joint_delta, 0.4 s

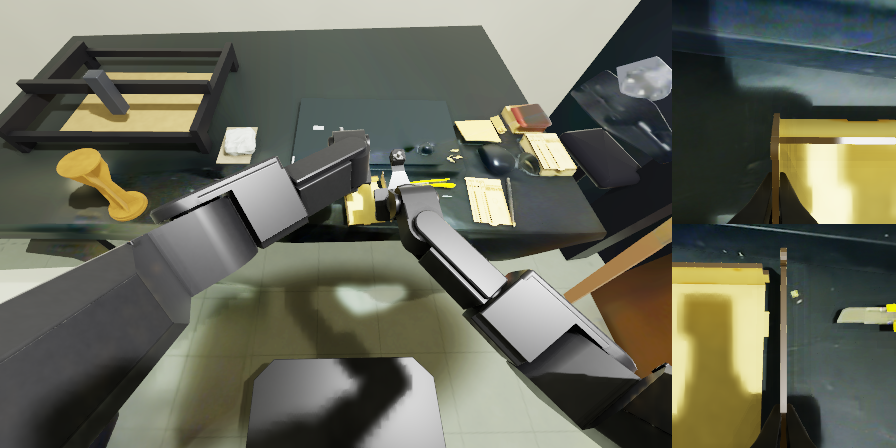R joints -18 12 39 -88 -17 -33 61, 583 -102 25, 58 5 -82, 9 -100 0, 2. L joints 48 1 -66 56 53 54 -69, 626 1 17, 15 1 -99, 7 -100 0, 2. Torso joints 60. Base. Camera 213 29 546, 52 -1 -86, -2 -100 0

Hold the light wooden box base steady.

R500489500510500495494498 L505505503476510487493498 B500500500
